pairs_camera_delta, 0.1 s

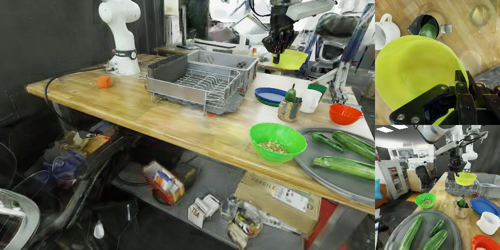R 309 -226 688, 14 78 61, -90 35 -25, 4. Camera 407, 2 -84 -54

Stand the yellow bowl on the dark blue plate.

position x=+46 y=-28 z=+80 rotation rx=-1.0 ry=-5.7 rz=-5.1 grip=-4
